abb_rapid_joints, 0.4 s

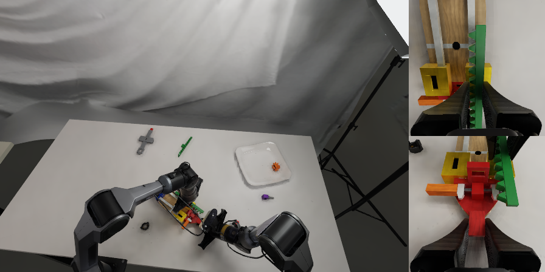R joints 44 107 -21 -19 -42 3, 212 -25 22, 38 67 -64, 87 -49 0, 18. L joints -44 115 -81 2 62 -106, 276 34 72, 3 2 -100, 86 -50 2, 16. Camera -70 -37 919, 64 3 -77, 9 -100 3
T_ROB_R: MoveAbsJ [44.5,107.2,-21.3,-18.5,-41.9,2.7], vmax, fine, tool0;
T_ROB_R: g_MoveTo 18.0;
T_ROB_L: MoveAbsJ [-43.9,114.6,-81.2,1.8,61.5,-105.7], vmax, fine, tool0;
T_ROB_L: g_MoveTo 16.0;

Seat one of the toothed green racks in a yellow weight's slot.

T_ROB_R: g_MoveTo 3.7;
T_ROB_L: MoveAbsJ [-43.6,116.0,-80.2,1.8,59.8,-104.9], vmax, fine, tool0;
T_ROB_L: g_MoveTo 0.0;
